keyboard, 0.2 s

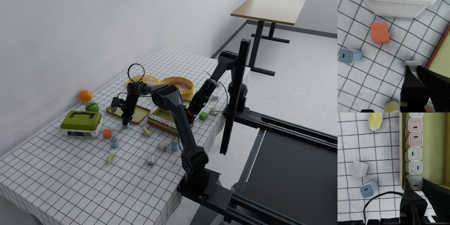R 77 833 946, -27 95 18, 53 -1 85, 30. L -223 834 1002, -32 95 3, 4 -2 100, 23. Camera 875, 0 61 79, 100 -1 0

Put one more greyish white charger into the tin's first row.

R> x12 L> d1 r1 w1 x1
